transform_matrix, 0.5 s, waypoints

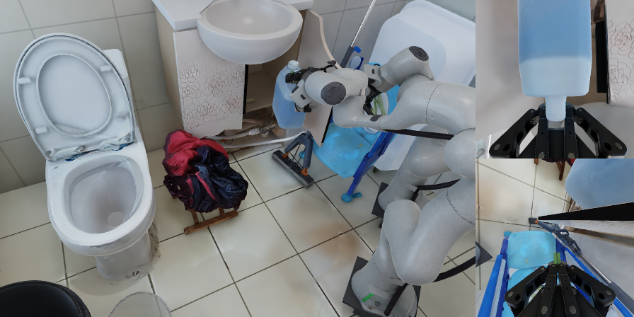R 335 -291 491, 49 -9 -87, 81 -31 49, 0. L 540 -176 630, 56 -73 -39, 79 61 0, 28. Camera 221 913 1295, 32 -62 -72, -87 -49 4
right matrix: 0.313 0.815 0.488 0.335 0.946 -0.311 -0.087 -0.291 0.081 0.489 -0.869 0.491; gripper: 0.000
left matrix: -0.236 0.793 0.562 0.540 0.305 0.609 -0.732 -0.176 -0.923 -0.001 -0.385 0.630; gripper: 0.028

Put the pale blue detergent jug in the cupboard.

right matrix: 0.314 0.814 0.488 0.335 0.946 -0.313 -0.086 -0.291 0.083 0.489 -0.869 0.491
left matrix: -0.276 0.683 0.676 0.691 0.254 0.730 -0.634 -0.294 -0.927 -0.003 -0.375 0.609; gripper: 0.000
